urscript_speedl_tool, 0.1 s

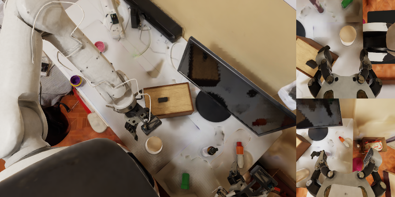R 351 848 -38, 56 60 57, 70 3 -71, 120. L -9 915 129, 43 76 -49, -75 1 -66, 86. Camera 1041, 0 96 27, 100 0 0

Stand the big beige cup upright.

speedl(in_tool([0.000, 0.000, 0.000, 0.00, 0.00, 0.00]), a=5) # right
rq_move(0) # right
speedl(in_tool([0.005, 0.009, 0.021, -0.03, -0.02, 0.07]), a=5) # left
rq_move(75) # left
